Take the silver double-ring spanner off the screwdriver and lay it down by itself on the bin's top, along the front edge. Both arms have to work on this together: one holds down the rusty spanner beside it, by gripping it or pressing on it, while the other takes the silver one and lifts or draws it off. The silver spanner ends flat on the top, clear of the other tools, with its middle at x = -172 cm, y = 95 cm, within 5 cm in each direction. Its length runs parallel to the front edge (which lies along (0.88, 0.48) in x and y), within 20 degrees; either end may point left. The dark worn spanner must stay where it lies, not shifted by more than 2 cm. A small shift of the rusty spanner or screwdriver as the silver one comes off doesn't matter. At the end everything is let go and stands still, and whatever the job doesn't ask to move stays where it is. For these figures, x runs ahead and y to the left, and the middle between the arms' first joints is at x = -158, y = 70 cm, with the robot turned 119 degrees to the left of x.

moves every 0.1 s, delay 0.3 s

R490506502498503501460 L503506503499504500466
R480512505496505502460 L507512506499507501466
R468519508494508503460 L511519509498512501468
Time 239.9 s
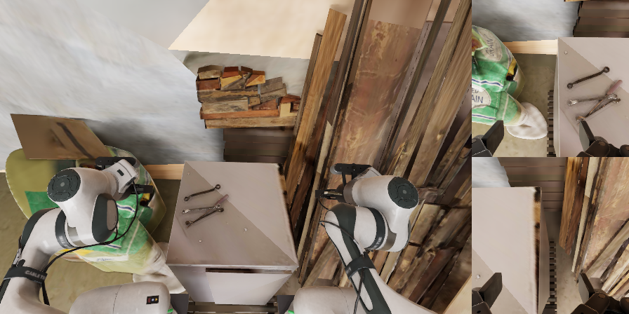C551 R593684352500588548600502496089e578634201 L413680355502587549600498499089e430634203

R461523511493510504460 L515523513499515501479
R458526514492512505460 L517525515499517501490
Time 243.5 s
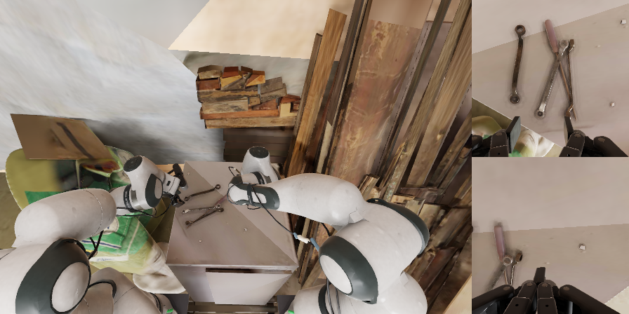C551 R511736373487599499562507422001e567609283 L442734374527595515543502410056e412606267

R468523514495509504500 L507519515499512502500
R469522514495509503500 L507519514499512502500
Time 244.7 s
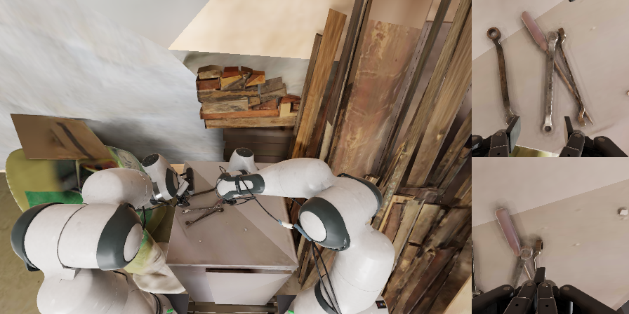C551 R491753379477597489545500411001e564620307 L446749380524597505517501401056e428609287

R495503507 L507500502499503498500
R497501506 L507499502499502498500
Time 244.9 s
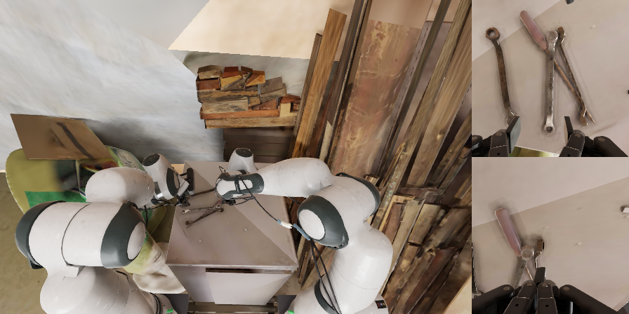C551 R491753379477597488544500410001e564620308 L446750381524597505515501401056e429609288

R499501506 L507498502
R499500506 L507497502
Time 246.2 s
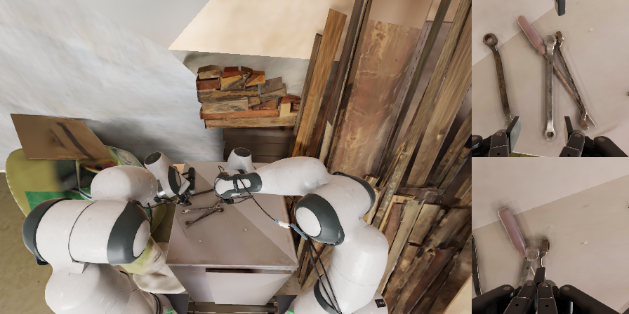C551 R489755381477597489542499409001e563622310 L448750381526597503513500401056e431609289

R502538494 L518545500500500502488
R502534494 L513543503501500503500
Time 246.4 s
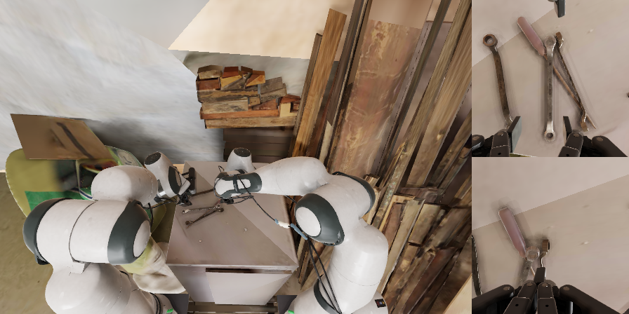C551 R489755381477597489542500409001e563622311 L450750381527596503513500401048e432610290

R502528496 L507541506501500504500
R501521498 L502536508502499504500
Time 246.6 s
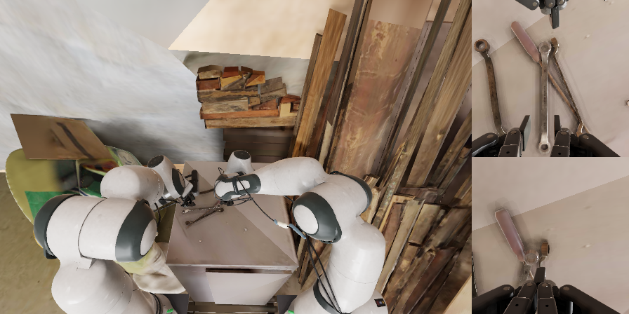C551 R489760380477597489542500409001e562624313 L454755379529596502513498401031e435611292

R501516499 L499530509502499503500
R501511500 L496523509502499503500
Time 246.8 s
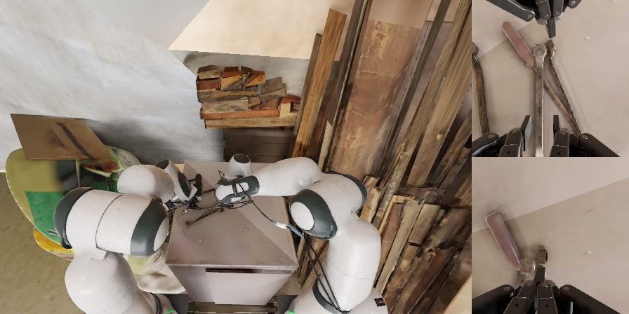C551 R489765380477597489542499409001e561626315 L457761378528596501512498401030e440613296

R500508501 L494519508502499502500
R500507502 L494515508503499502500
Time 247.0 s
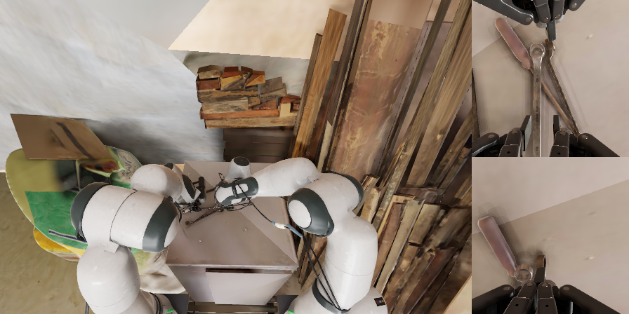C551 R489769379477597489542499409001e561628317 L459766378527596501512497401030e444616300

R499506502 L494513507503499502500
R499505502 L494510506502499502500
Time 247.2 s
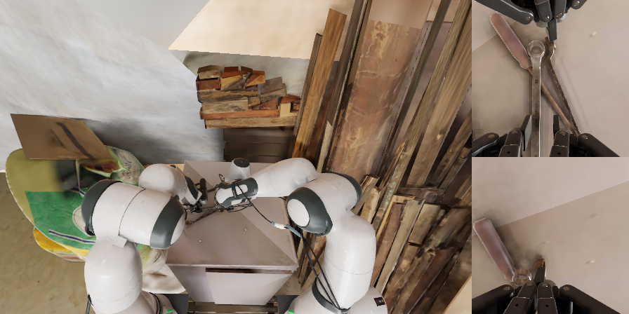C551 R489770379477597489542499409001e561629318 L460770379527596501512497401030e446618303

R499506501 L493508506502499502500
R499508501 L493506506502499502500
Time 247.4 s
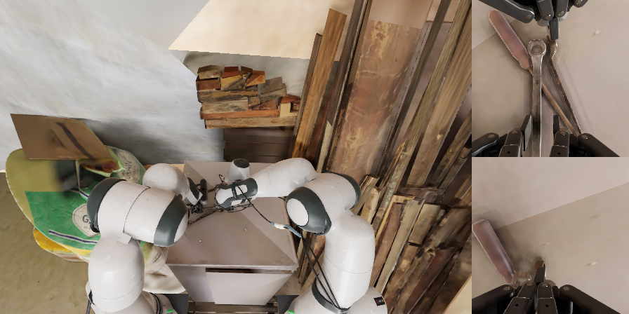C551 R489771379477597489542499409001e560629318 L460772379527596501512498401030e447619304

R500510500 L493505505502499502500
R500511500 L493504505502499502500
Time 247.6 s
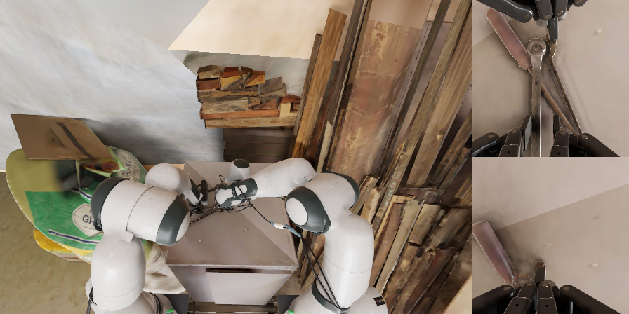C551 R489772380477597489542499409001e560630319 L461773379527596501512497401030e448620305

R501511499 L492503505503499502500
R501511499 L492502505503499502500
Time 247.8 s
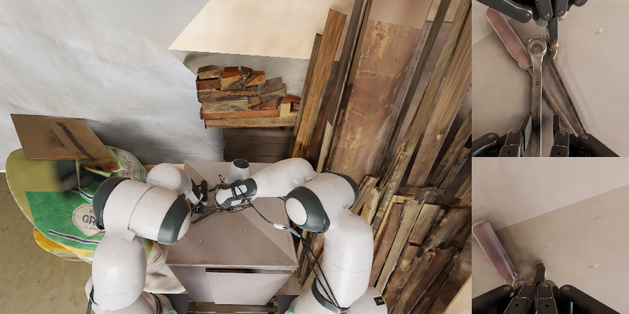C551 R489772380477597489542500409001e560630319 L461774379527596501512497401030e449621306

R501511498 L492501504502499502500
R501511498 L492501504
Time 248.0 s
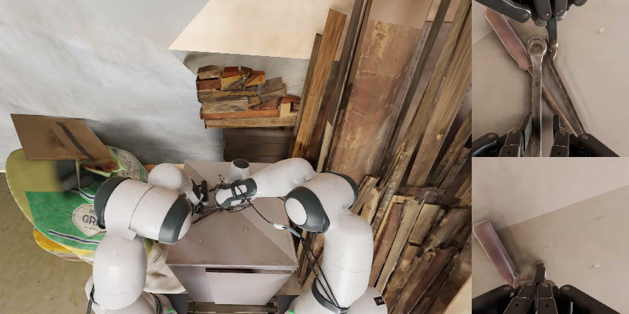C551 R489772380477597489542500409001e560630319 L461775379527596501512497401030e449621306

R501511498 L492501504
R501511498 L492501503
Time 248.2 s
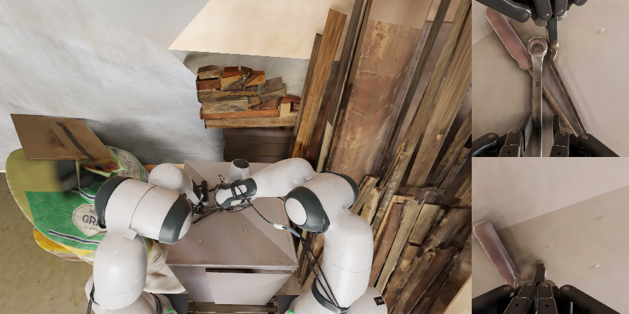C551 R489772380477597489542500409001e560630319 L461775380527596501512498401030e449621306

R501511498 L495500501
R501511498 L497500500
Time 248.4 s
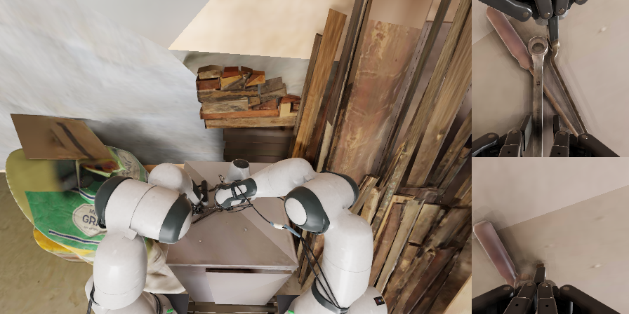C551 R489772380477597489542500409001e560630319 L460775380527596502513499401030e449621307

R501511498
R501511498
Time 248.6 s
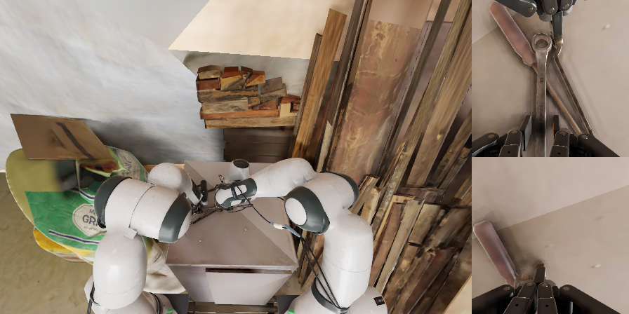C551 R489772380477597489542500409001e560630319 L459775381526597503514499401030e449621307

R501511498
R501511498
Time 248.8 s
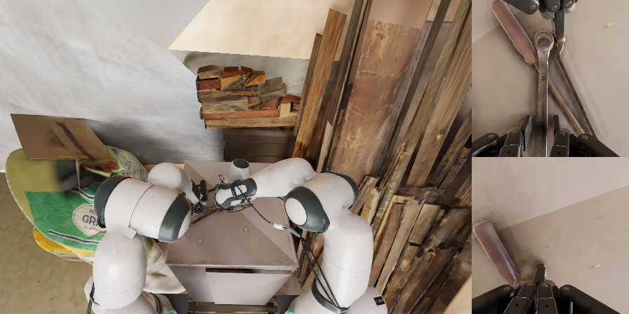C551 R489772380477597489542500409001e560630319 L459775381526597503514500401030e449621307

R501511498
R501511498
R501511498
R501511498
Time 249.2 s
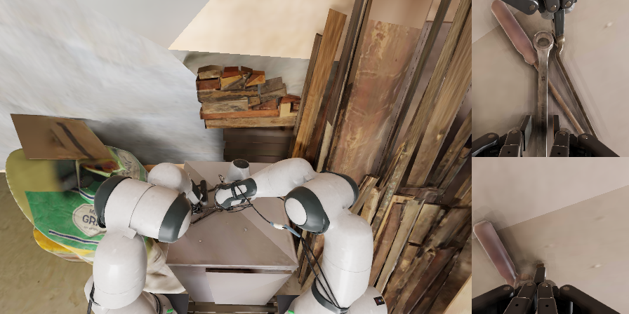C551 R489772380477597489542500409001e560630319 L459775381526597503513500401030e449621307

R501511498
R501511498
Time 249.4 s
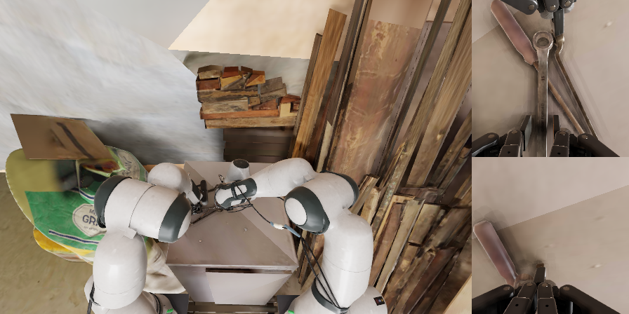C551 R489772380477597489542500409001e560630319 L459775381525597503513500401030e449621307

R501511498
R501511498
R501511498 L500499500500500500470
R501511498 L500499500500500500470
R501511498 L500499500500500500473
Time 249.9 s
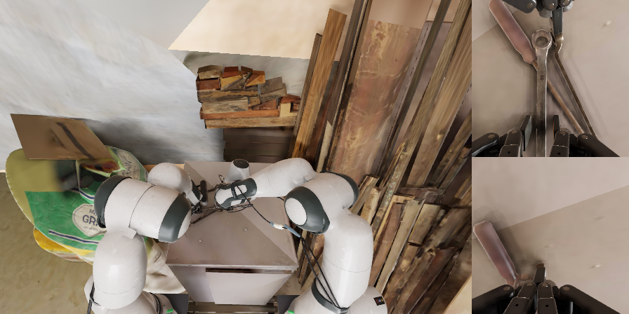C551 R489772380477597489542500409001e560630319 L459775381525597503513499401030e449621307

R501511498 L500499500500500500484
R501511498 L500499500500500500489
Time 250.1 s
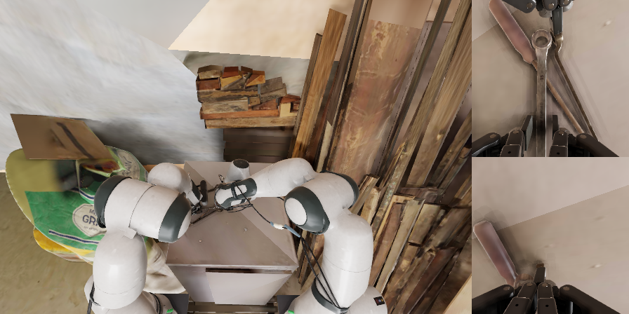C551 R489772380477597489542500409001e560630319 L459775381525597503513499401017e449621307

R501511498 L500499500500500500489
R501511498 L500499500500500500489
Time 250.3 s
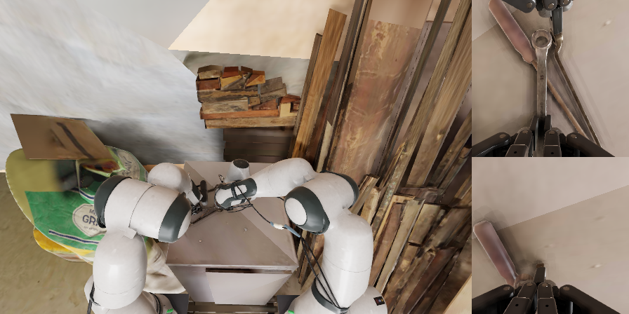C551 R489772380477597489542500409001e560630319 L459775381525597503513499401011e449621307

R501511498
R501511498
R501511498
R501511498
R501511498 L498491499
R501511498 L495483499
R501511498 L485471497
R501511498 L478460495
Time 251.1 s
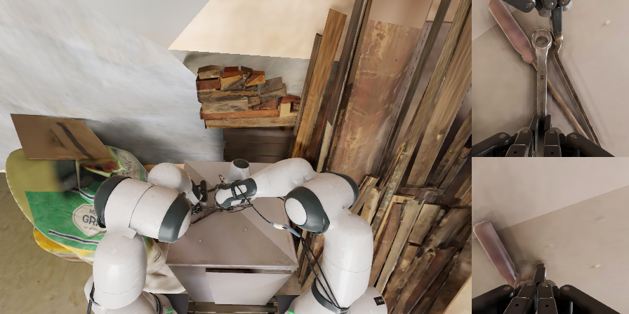C551 R489772380477597489542500409001e560630319 L459775381525597503512499401011e448621307

R501511498 L478461492
R501511498 L482465489500499496490
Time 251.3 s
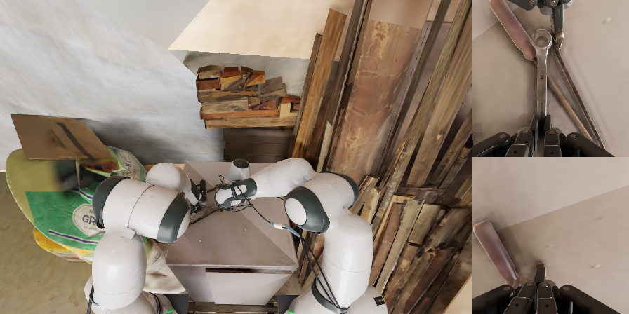C551 R489772380477597489542500409001e560630319 L457774381524597503512500401011e447620306

R501511498 L493477489499499496490
R501511498 L501487490499500497490
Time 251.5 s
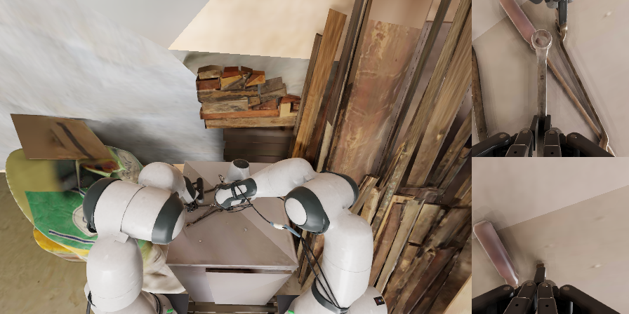C551 R489772380477597489542500409001e560630319 L452769382522597504512501401011e444618303

R501511498 L506494492498500497490
R501511498 L507497495
